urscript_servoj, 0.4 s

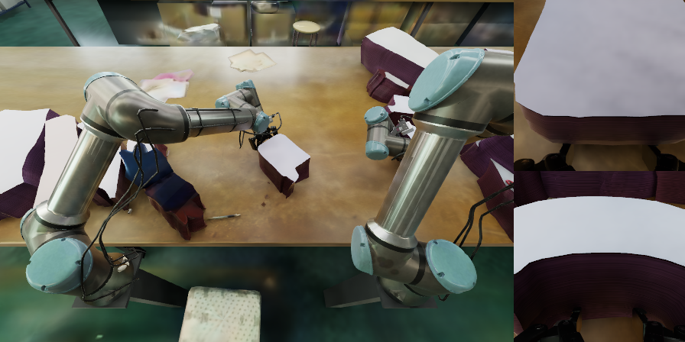R joints 74 -58 120 -166 -131 -111, 521 -663 21, 0 -69 -73, -100 1 0, 57. L joints 47 -38 66 -112 -125 -78, 536 -63 17, -46 -35 -82, -60 80 0, 75. Camera -112 -2 762, 58 0 -81, 0 -100 0
servoj([1.2981, -1.0175, 2.0990, -2.8999, -2.2900, -1.9296]) # right
rq_move(88) # right
servoj([0.8149, -0.6549, 1.1603, -1.9635, -2.1747, -1.3674]) # left
rq_move(37) # left

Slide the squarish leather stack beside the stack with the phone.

servoj([1.2356, -0.9977, 2.0662, -2.9084, -2.2773, -1.9656]) # right
servoj([0.7714, -0.6293, 1.0975, -1.8833, -2.1665, -1.2907]) # left
rq_move(38) # left
